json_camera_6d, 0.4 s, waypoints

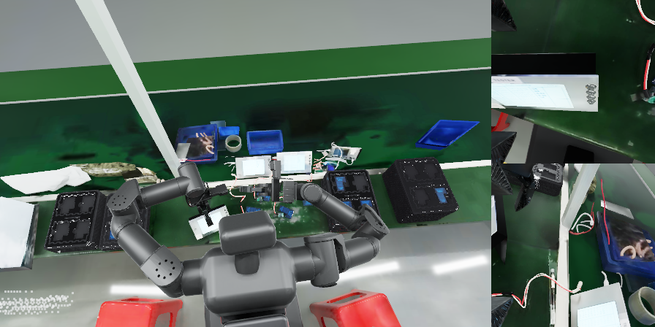R 8 115 1300, -68 3 73, 73 5 68, 108. L -182 258 1352, 9 61 78, 38 71 -60, 108. Camera 1409, -2 -48 -88
{"right": {"position": [0.008, 0.115, 1.300], "rotation": [0.021, -0.998, 0.056, 0.728, 0.053, 0.683], "gripper": 0.108}, "left": {"position": [-0.182, 0.258, 1.352], "rotation": [0.921, -0.351, 0.167, 0.378, 0.707, -0.598], "gripper": 0.108}}

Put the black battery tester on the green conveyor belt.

{"right": {"position": [0.008, 0.115, 1.300], "rotation": [0.020, -0.998, 0.055, 0.729, 0.052, 0.683], "gripper": 0.108}, "left": {"position": [-0.177, 0.287, 1.392], "rotation": [0.921, -0.353, 0.166, 0.379, 0.711, -0.592], "gripper": 0.108}}
